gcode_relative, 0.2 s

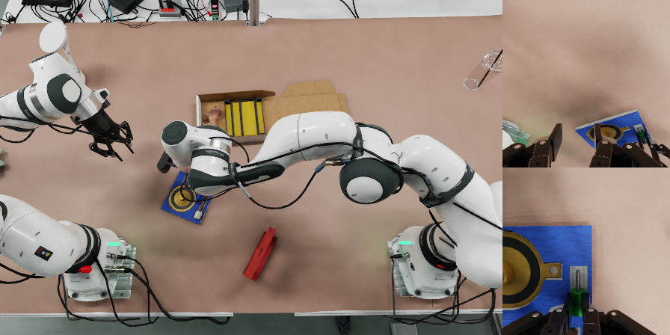R 242 206 22, -1 -1 -100, 93 -37 -1, 16. L 293 442 131, -40 -31 -86, 64 -77 -1, 40. Camera -91 14 1037, 34 1 -94, 0 -100 -1

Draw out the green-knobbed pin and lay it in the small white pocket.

T1 G91 G1 X0.4 Y0.1 Z-0.1 A0.0 B0.0 C0.0 S0.3
T2 G91 G1 X-0.5 Y-0.4 Z0.2 A-0.2 B0.1 C-0.1 S40.0
